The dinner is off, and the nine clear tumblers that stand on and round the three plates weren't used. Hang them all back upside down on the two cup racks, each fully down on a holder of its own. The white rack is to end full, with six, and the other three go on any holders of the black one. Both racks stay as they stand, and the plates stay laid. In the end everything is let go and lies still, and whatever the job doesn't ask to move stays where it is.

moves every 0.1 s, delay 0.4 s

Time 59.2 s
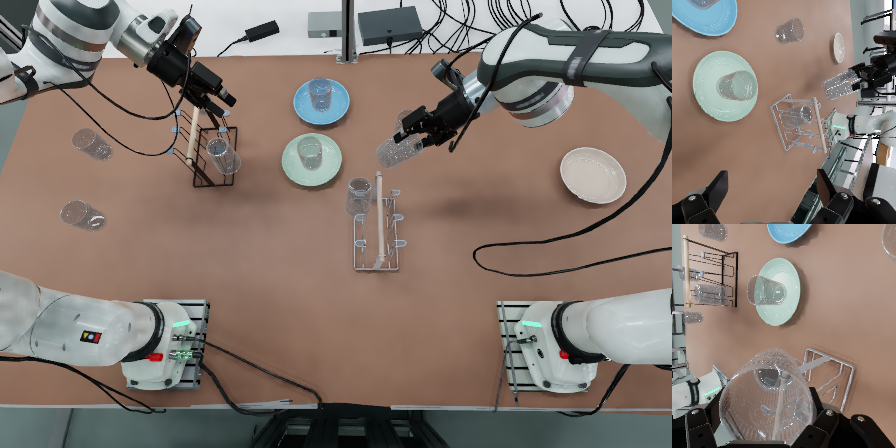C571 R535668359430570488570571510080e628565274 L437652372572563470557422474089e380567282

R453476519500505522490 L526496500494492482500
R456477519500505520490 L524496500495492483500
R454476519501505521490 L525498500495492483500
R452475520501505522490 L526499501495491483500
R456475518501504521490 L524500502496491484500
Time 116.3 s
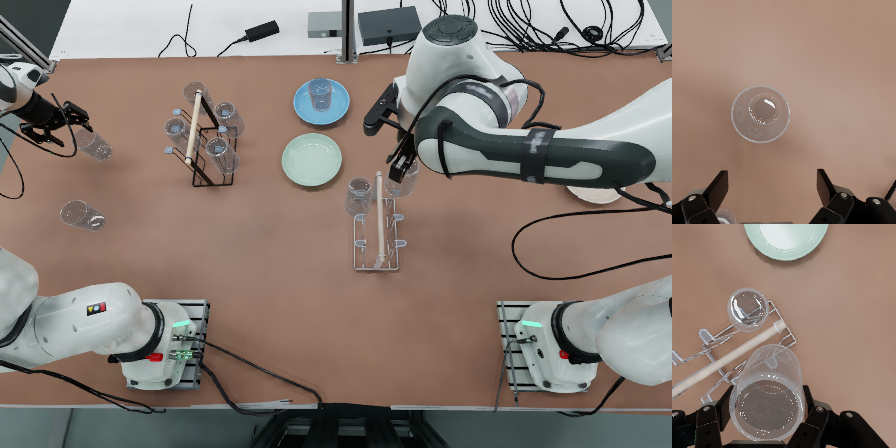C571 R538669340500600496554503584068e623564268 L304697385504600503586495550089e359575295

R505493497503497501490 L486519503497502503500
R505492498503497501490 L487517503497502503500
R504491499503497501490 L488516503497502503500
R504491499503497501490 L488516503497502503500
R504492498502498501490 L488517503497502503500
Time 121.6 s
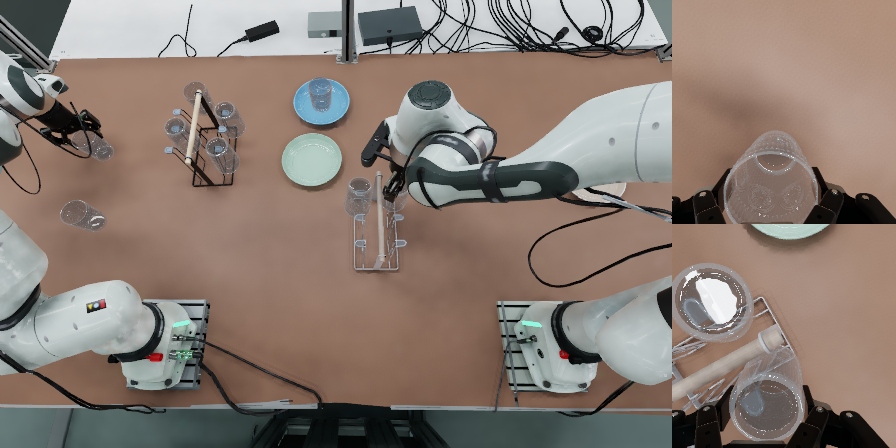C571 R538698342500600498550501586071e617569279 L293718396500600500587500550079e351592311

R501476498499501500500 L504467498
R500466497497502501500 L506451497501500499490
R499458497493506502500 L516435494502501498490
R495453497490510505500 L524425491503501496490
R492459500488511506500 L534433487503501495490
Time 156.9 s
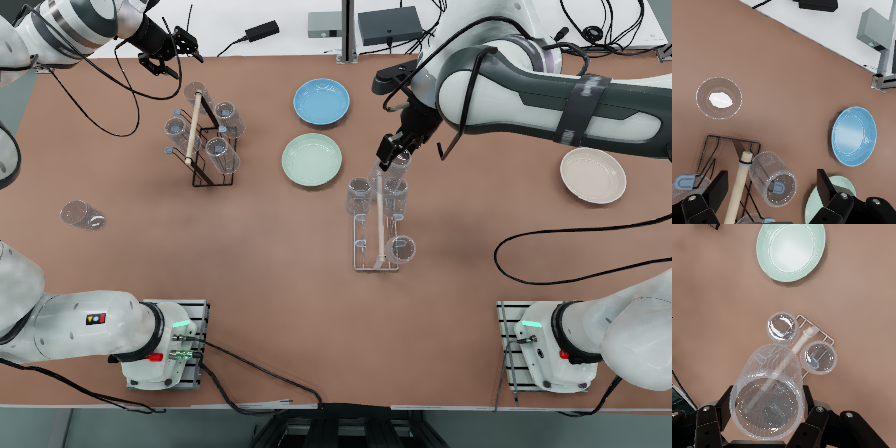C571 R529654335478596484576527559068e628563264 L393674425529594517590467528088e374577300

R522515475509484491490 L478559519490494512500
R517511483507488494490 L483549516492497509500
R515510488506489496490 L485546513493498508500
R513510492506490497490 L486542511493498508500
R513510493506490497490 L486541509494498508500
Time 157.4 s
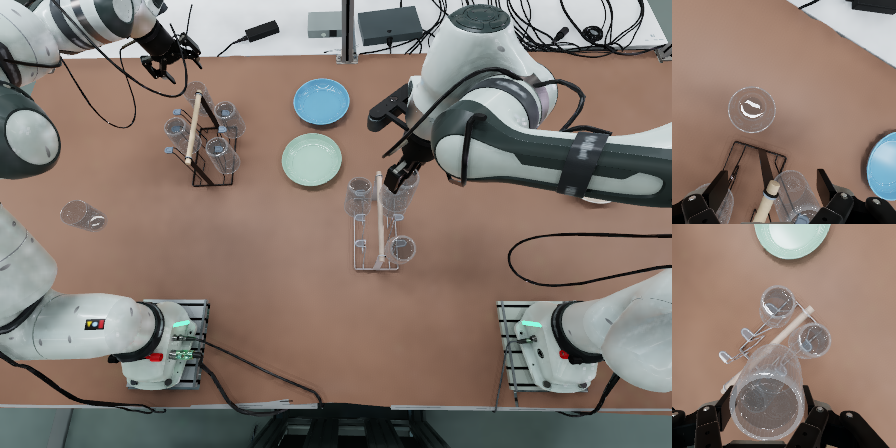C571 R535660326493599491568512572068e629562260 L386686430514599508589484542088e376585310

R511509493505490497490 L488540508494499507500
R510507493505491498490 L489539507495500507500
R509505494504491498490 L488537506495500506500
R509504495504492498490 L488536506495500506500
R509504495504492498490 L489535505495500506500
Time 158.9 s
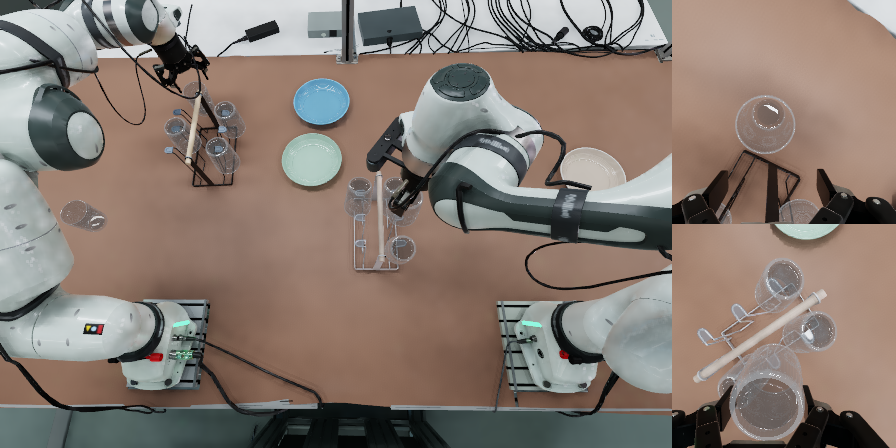C571 R538669321500600498558502582068e630562257 L383698433505600499586496551088e379597320

R502500501 L499508500
R500501502
R499502502 L500496499
R498501501 L500495498
R498501500 L500496496
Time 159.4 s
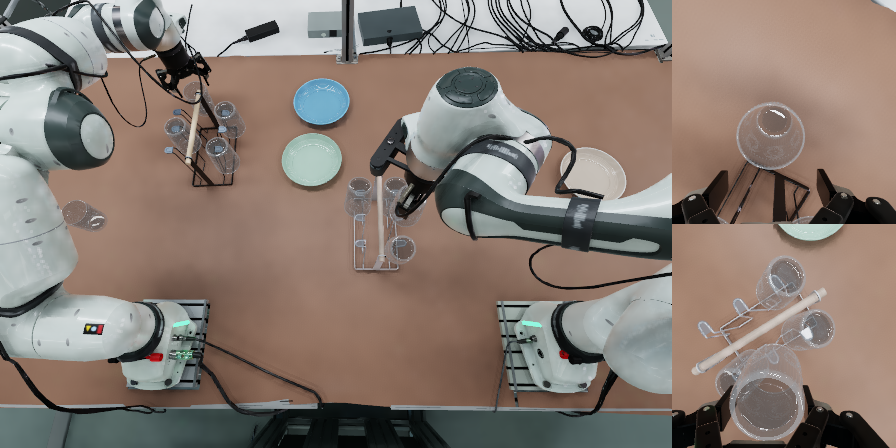C571 R540668320500600500554500584068e632561255 L381705434502600497587500550088e379602322

R497501500 L500497495
R498501500 L500497495
R498501501 L500498495
R498501501 L500498496
R498501501 L500499496
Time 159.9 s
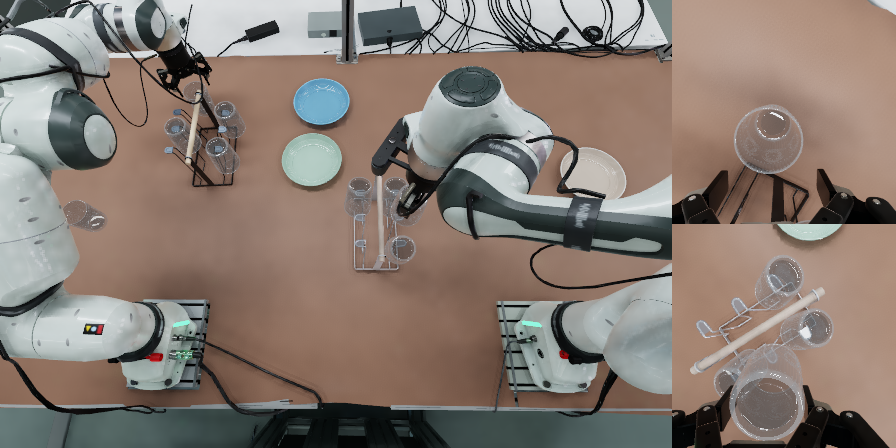C571 R540668320500600500554500584068e633561254 L381705435501600497587500550088e379603323

R498501501 L500500496
R498501501 L500501497
R498501501 L500501498
R498500501
R498500501
R498499501
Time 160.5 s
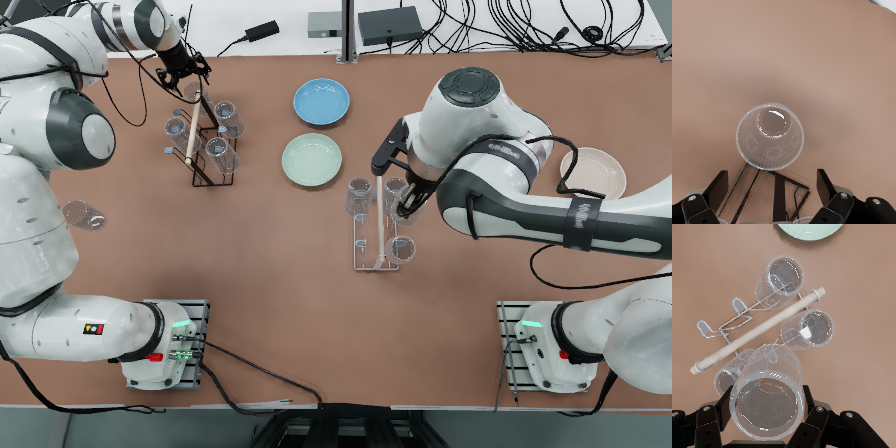C571 R540668320500600500554500584068e633561255 L381704434501600497587501549088e379602322

R498498501 L500500502
L500500502
L500500502
hold
hold
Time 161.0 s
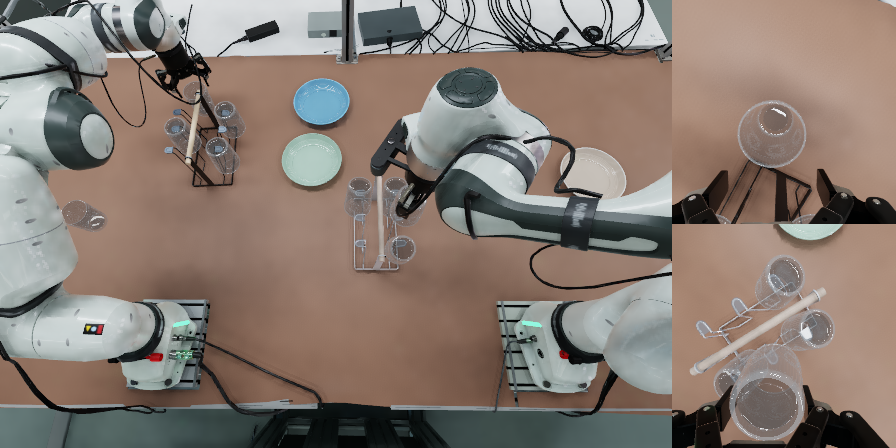C571 R540669320500600500554500584068e632561255 L381705433501600496587501549088e379601322

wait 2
R502503499 L499505500
R502505499501501501490 L497509500
R502510499 L497515501
R502514499 L497520503
R502518499 L496526508
R502520498 L495530513
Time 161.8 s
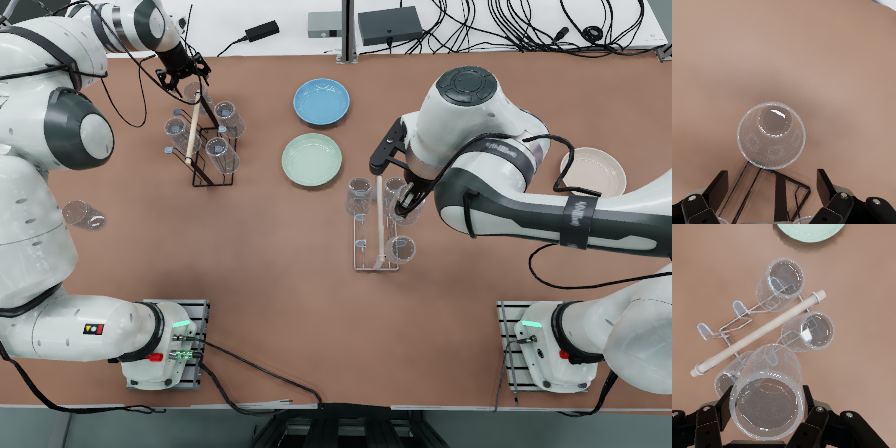C571 R539669321500600500554500584068e632561255 L381705434501600497587500549088e379601322

R502520498 L492530519
R502520498 L491528524
R502523498 L491522526
R502526498 L492516526
R502531498 L496511520
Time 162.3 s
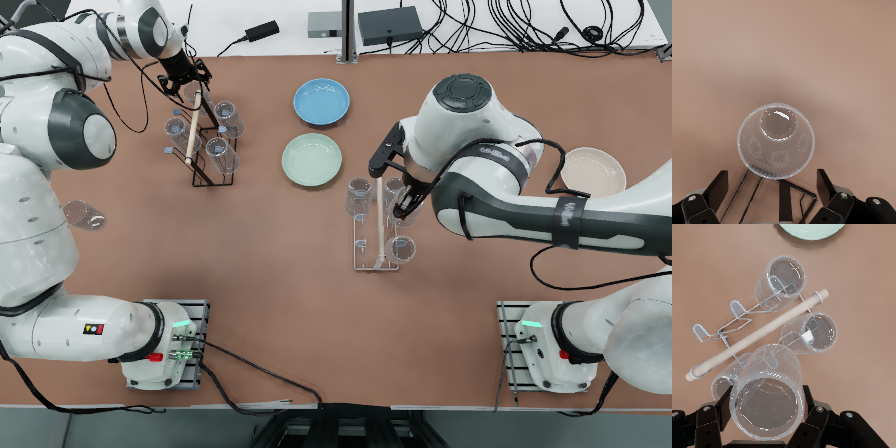C571 R539673321499600500554501584068e631562257 L379711433501600496587501549088e379603323

R502534498 L498507514
R502536498 L500505510
R502536498 L501504507
R502534499 L501504506
R502532499 L500504505
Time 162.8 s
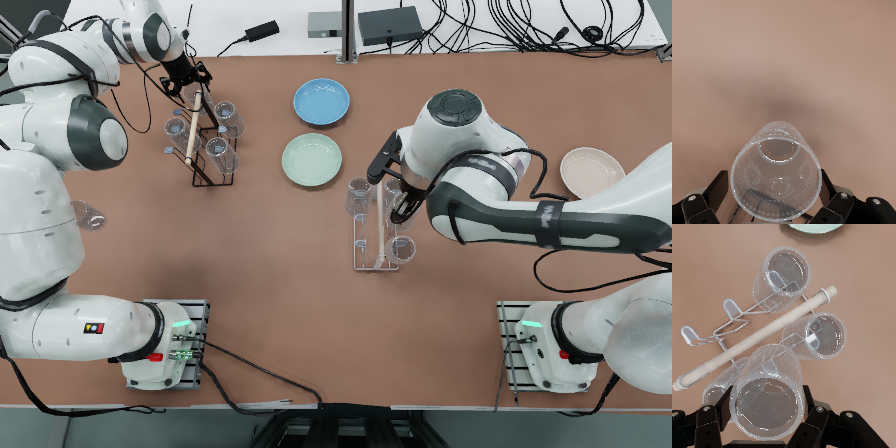C571 R539681321499600499554501584068e628562260 L376716439500600498587501549088e378611327

R503527499 L500503507500499498494
R503522499 L501500509501499499494
R504514499 L502496509502500499489
R504508499 L503493507501500498494
R505503499 L504493504501500498482
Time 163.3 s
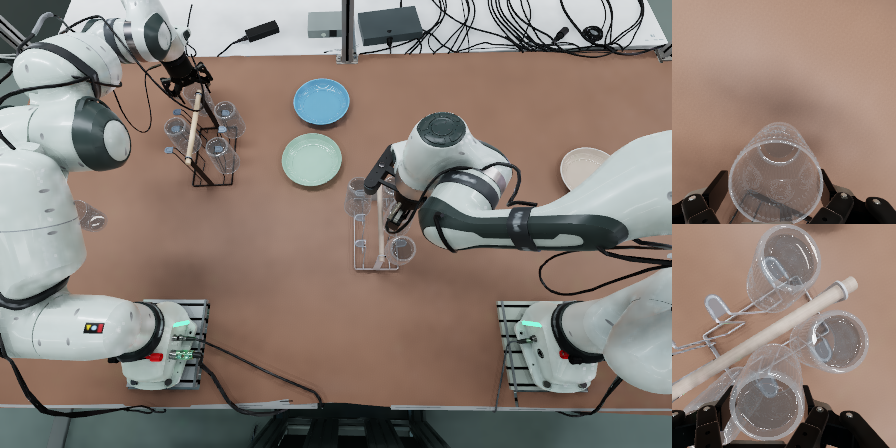C571 R538694321499600499554501584068e623564265 L376718438500600495587502549088e378613328

R505501499 L503494502501500499485
R505501499502501500514 L503496501501500499460
R505501499502501500507 L502496499500500499460
R505500498502501500507 L502491499500500499460
R505500498 L501486499
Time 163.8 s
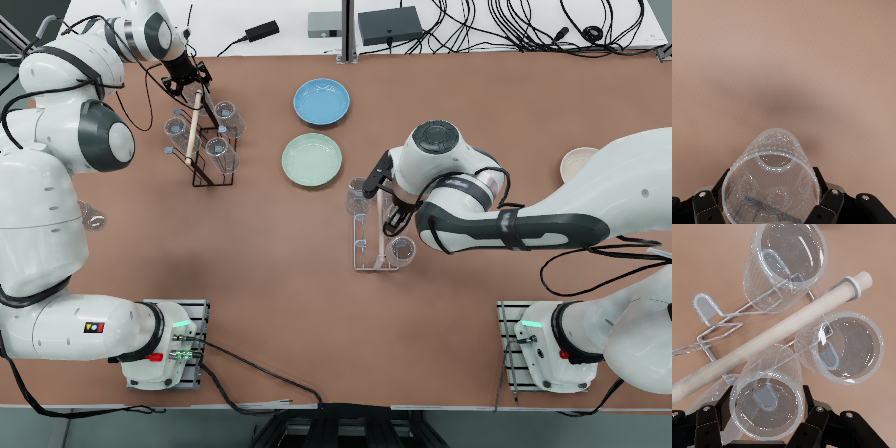C571 R537697321499600499554502584068e621565267 L376718441501600496587501549079e377616329

R506494497 L501471498
R505488498 L501458497500500498490
R504486498 L501458496
R502473499498501501500 L501445494501500496490
R502462498496502501500 L502436493502501494490
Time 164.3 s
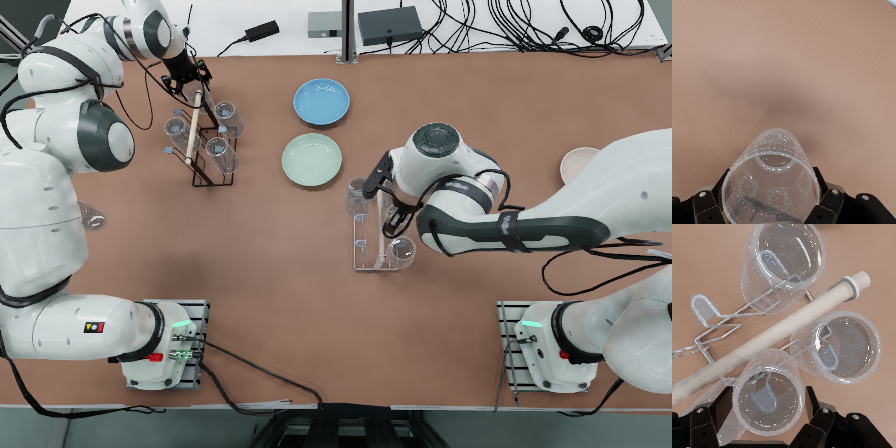C571 R538697321499600500555500584075e621564267 L376717442501600497587500549079e377615329

R498452501491505504500 L505427489504502492490
R491444503487507507500 L507422486505503490490
R486450507485507510513 L511430479504503489490
R483459510484507511513 L514441472503503489490
R481468511484507511512 L516452469503503490490
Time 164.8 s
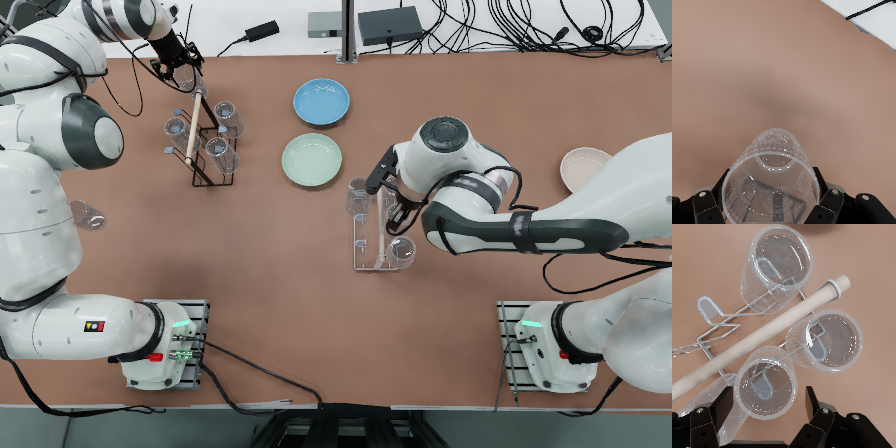C571 R539689322498600501558501582075e625563263 L377697443506600500588494548079e376608325

R478475512484507511500 L521461466503503490490
R474479513484506512500 L524465463504503489490
R471481514484506513500 L525467463505503489490
R468484517484506513500 L526471460505503488490
R466486519484506514500 L527474457505503488490
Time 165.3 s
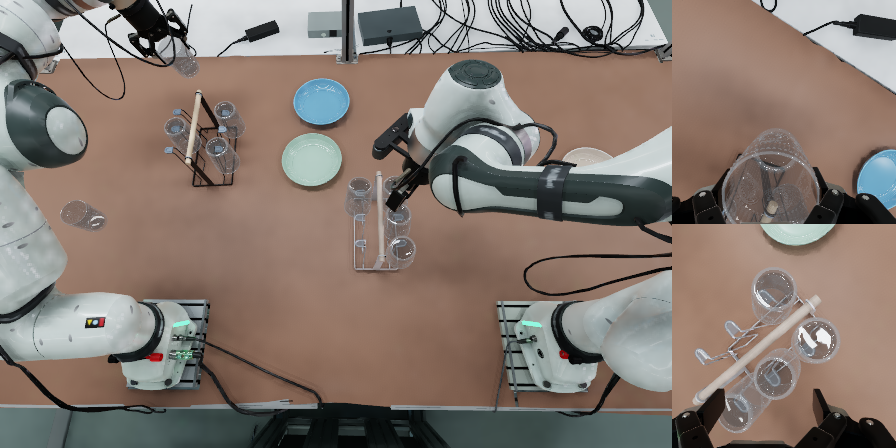C571 R536675326487599490566516573088e629562261 L380674441519598506588481544079e373595318

R466487520484506514500 L527478456505502488490
R465487521485506515500 L528483454506502488490
R464487523486506516500 L529486453506502488490
R465487522487505516500 L528489453506502488490
R465488523487505516500 L528491452506502488490
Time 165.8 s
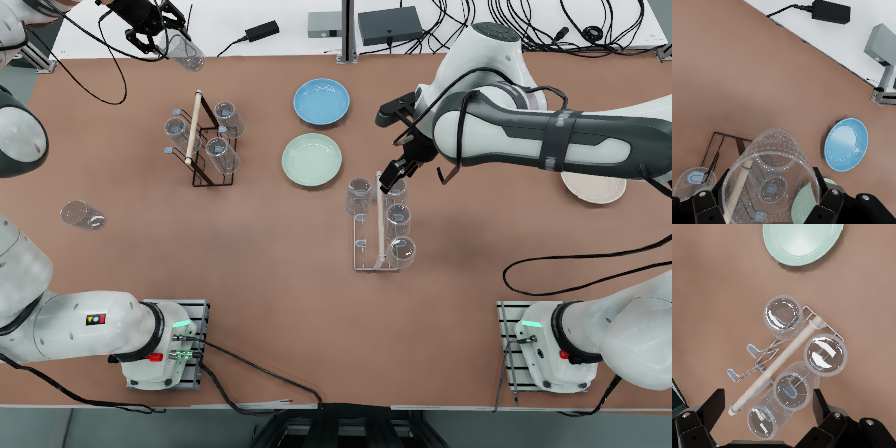C571 R529668332469593478572537559088e627563265 L392661430536593510585462536079e372581305

R464488523487505517500 L528493452506503487490
R464488523488505517500 L526495454505502487490
R464488525489506517500 L525496454505502487490
R463488526490506518500 L526497454505502486490
R464489524491505518500 L523497457505502487490
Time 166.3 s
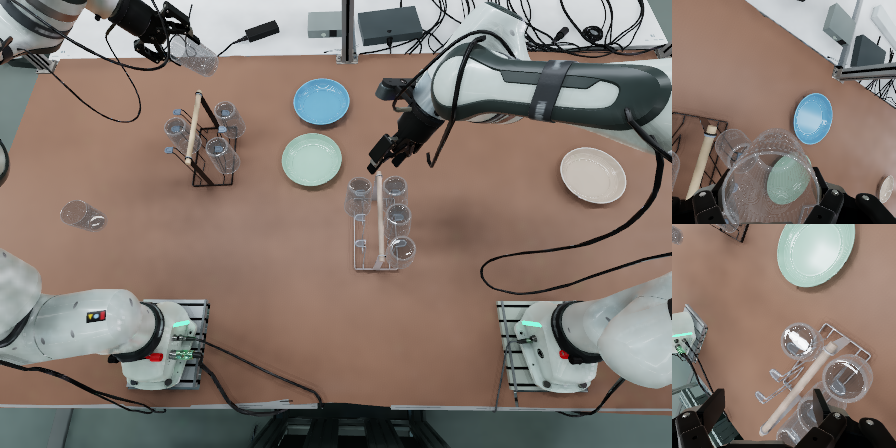C571 R521664339454584472571554546088e624565272 L404655419552585513580447528079e373573294

R463489526491506519500 L524498456505502486490
R462489528492507520500 L526497455505502485490
R465489527493506518500 L523497458504502486490
R463489529494507519500 L524497457503503485490
R460488531494508521500 L525496456503504484490
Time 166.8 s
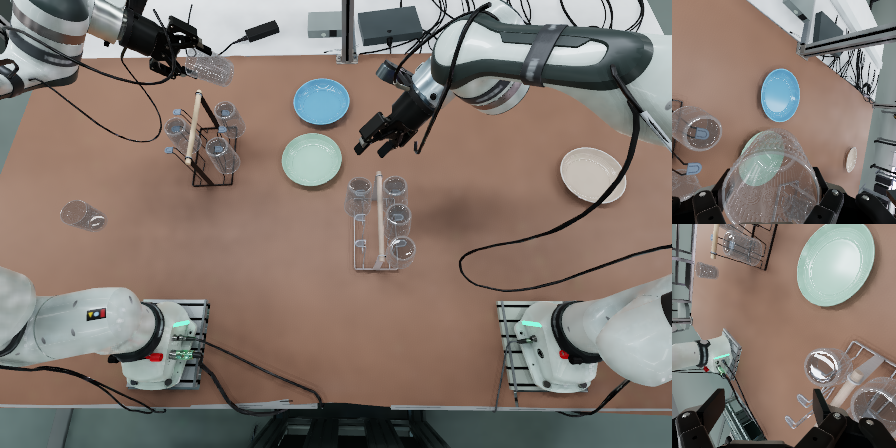C571 R512660347435570470564571529088e621568279 L418652406570570514568429518079e374567284

R463489528496507519500 L520496462502503486490
R461490530496508520500 L522497461502503484490
R458489532496510521500 L525496461502503483490
R463489528498508519500 L520497466501502486490
R461489529498509520500 L522498465500503484490
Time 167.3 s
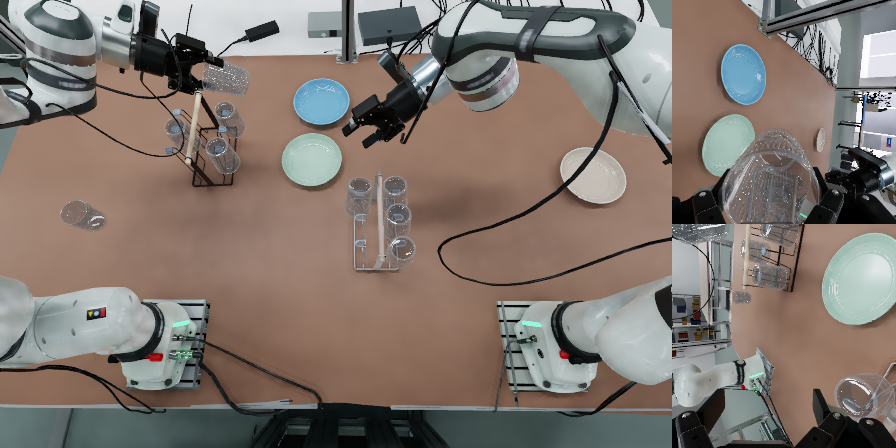C571 R503657355420554473551584515088e618571284 L429650394584553511552415508079e376565279

R458487531498510522500 L525496464500504482490
R464489527499509518500 L520497470500503486490
R464490526500509518500 L521500473499503486490
R464489525501509518500 L521502478499503486490
R465488525501509518500 L522502480498503485490
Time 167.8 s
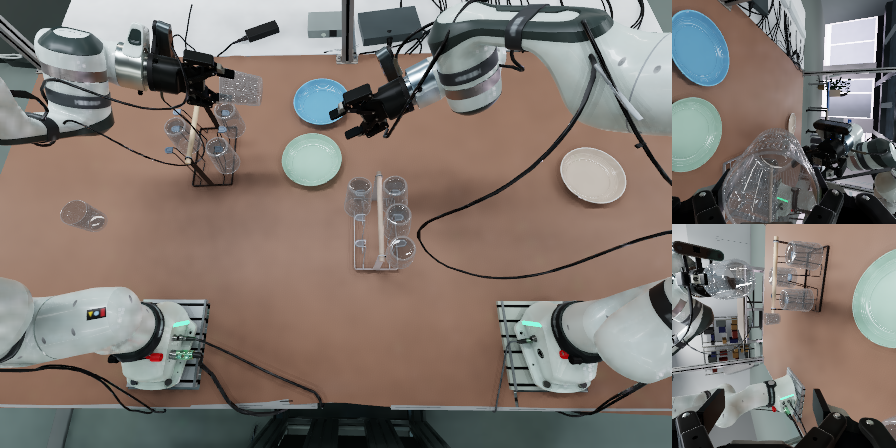C571 R494654362409537480537593505088e616574289 L439648386593535507535406502079e376565278

R471491521502507514500 L515506485498501489490
R474493520502506513500 L513507488497501490490
R476492519502506512500 L512506490497501491490
R477492518502506512500 L512505490497501492490
R478493516502506511500 L511505491497501493490
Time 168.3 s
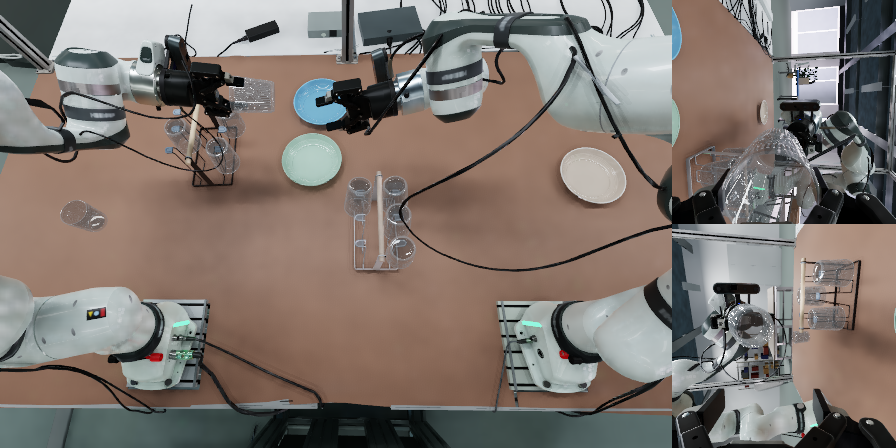C571 R485651367402519489519598499088e613578294 L448646378598517500517402498079e376566280

R479493515502506510500 L511505492497501494490
R482494514502505509500 L509505493497500495490
R482494514503505508500 L509505494497500495490
R482494515503505509500 L509505494497501495490
R483495514503505508500 L509506494497501495490
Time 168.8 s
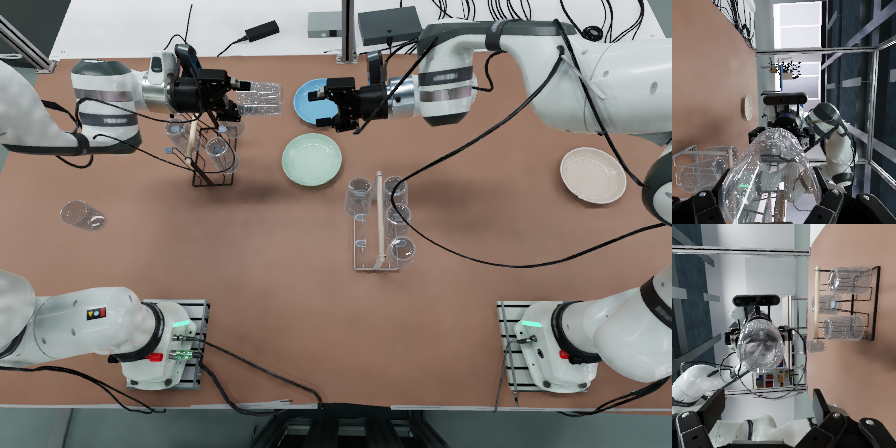C571 R480649369401510495510599498088e611580296 L452646375600507497507400498079e375567284

R485497513503504507500 L506506496497500497490
R487498513502503506500 L505506498497500498490
R489498513502503505500 L503506498497499499490
R489497512502503505500 L503505498497499499490
R490497512502503505500 L502505497497499499490
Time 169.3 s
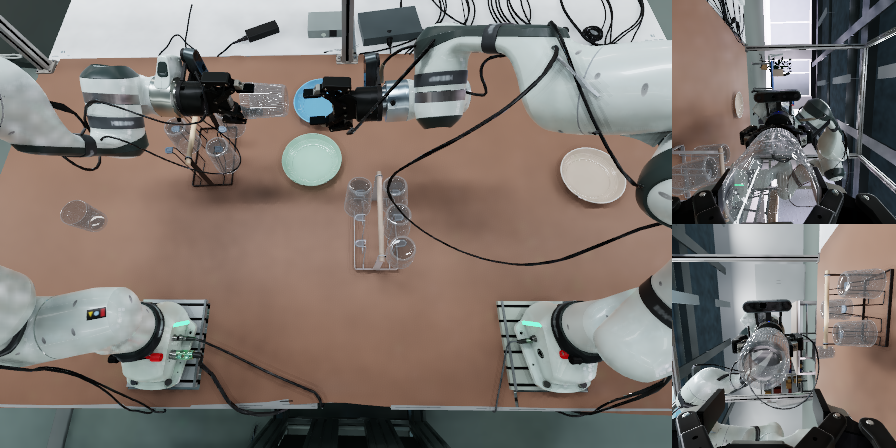C571 R477647370400505498505600498088e610581297 L455645374600501495501400498079e375568286

R491499509502502504500 L502505497497499500490
R493501506502501502500 L502506497
R495501503 L501505497
R497499500 L499504498
R499498498 L498502498
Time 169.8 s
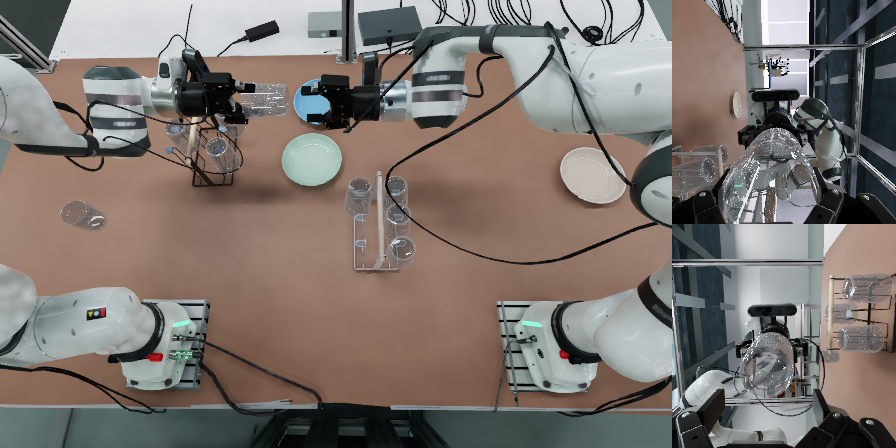C571 R475647373400501501501600499088e609582298 L456645374600500495500400498079e375569287

R501497497 L498501499
R502498498
R503499498
R503499499
R503499499
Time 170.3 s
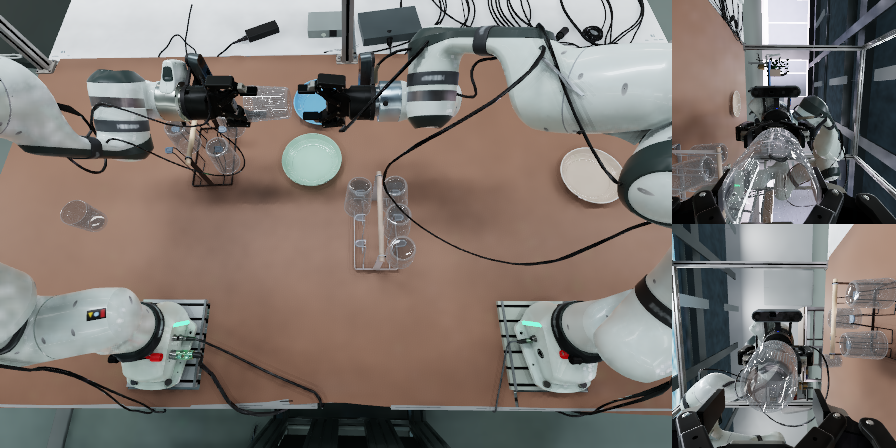C571 R473647374400500501500600500088e608584300 L456647373600499496499400500079e375569287

R503499498
R502499498
R502499497 L499498500
R502499497 L499498499
R502500497
R502501498
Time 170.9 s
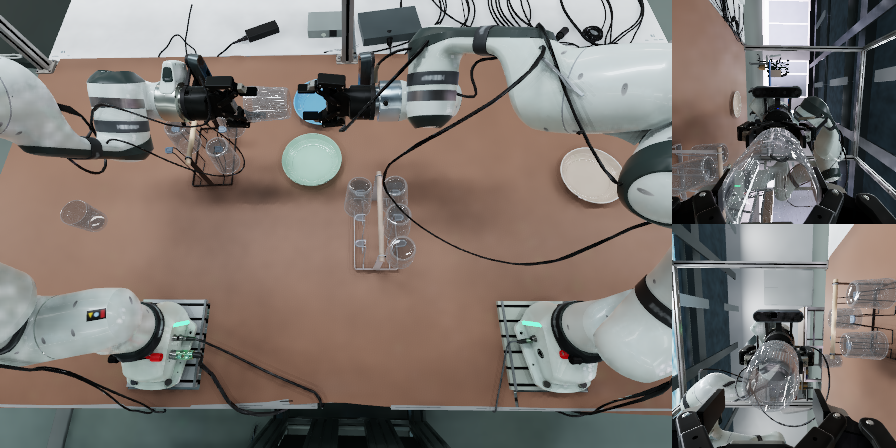C571 R473647374400500501500600500088e608584300 L456647373600500496500400500079e375569287

R502502498
R502502498
hold
hold
hold
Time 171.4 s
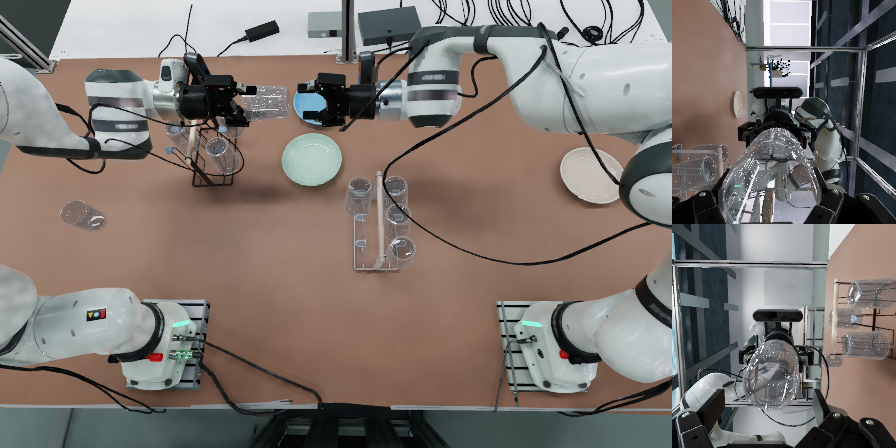C571 R473647374400500501500600500088e608584299 L456646373600500496500400500079e376568286

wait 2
R491499501
R481499502
R471499502
R463500504
R464503508
R468505510
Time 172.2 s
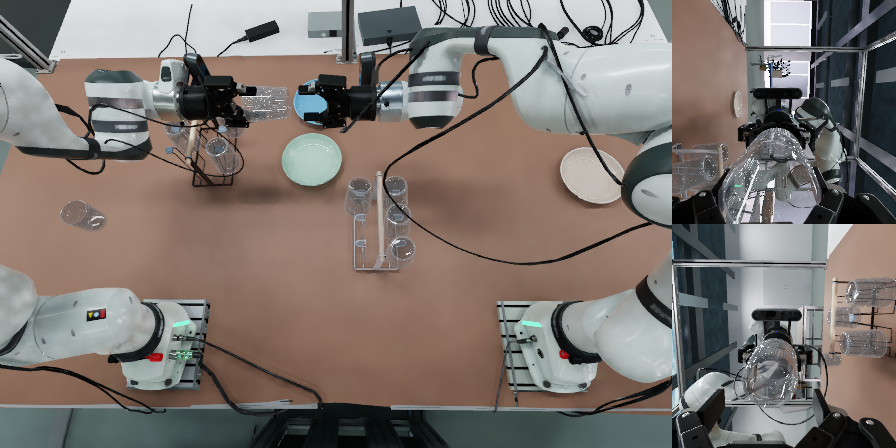C571 R473647373400501501501600500088e608584299 L456647373600500496500400500079e376568286

R477506513
R484506514
R489505514
R490505512
R491504511498501500492
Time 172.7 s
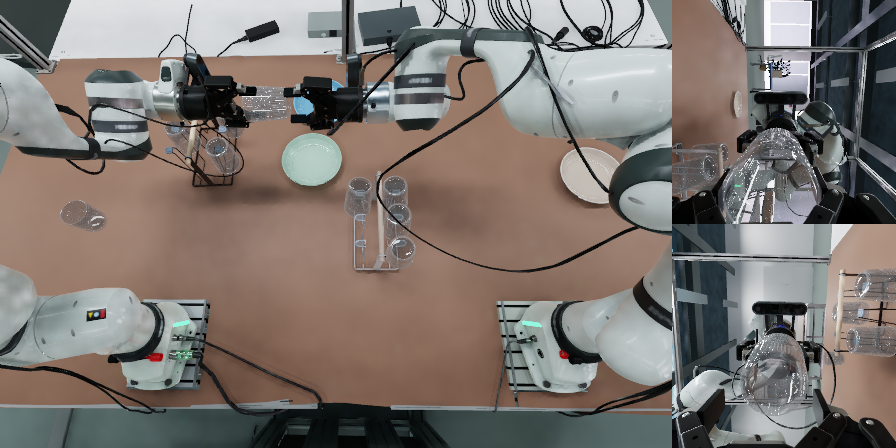C571 R465646370400501499501600501088e605586299 L456647373600500496500400500079e376568286

R491503509499501501492
R493501506499500501484
R495500504500500500491 L500500501
R498499502500500500486
R501498500500500500494
